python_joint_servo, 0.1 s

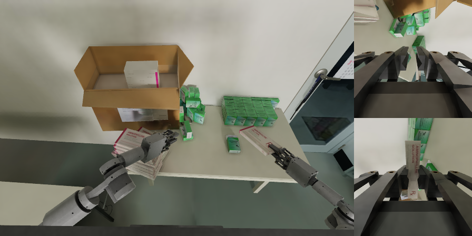R joints 84 -96 -35 -64 97 62 -24, 570 -490 177, 89 38 -25, -24 -8 -97, 15. L joints 79 108 -54 -95 23 50 -112, 562 13 288, 68 -53 -51, 40 -32 86, 16. Torso joints 42. Base. Camera 105 -1 932, 67 0 -75, 1 -100 0
right.servo_j([1.470, -1.672, -0.609, -1.118, 1.700, 1.079, -0.416])
right.gripper.move(0.015)
left.servo_j([1.387, 1.887, -0.937, -1.656, 0.400, 0.881, -1.947])
left.gripper.move(0.016)
torso.move(0.042)
base.move(0.000, 0.000, 0.000)

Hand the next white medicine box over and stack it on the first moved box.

right.servo_j([1.497, -1.683, -0.572, -1.073, 1.682, 0.985, -0.448])
right.gripper.move(0.000)
left.servo_j([1.454, 1.973, -0.948, -1.686, 0.556, 0.983, -2.009])
left.gripper.move(0.006)
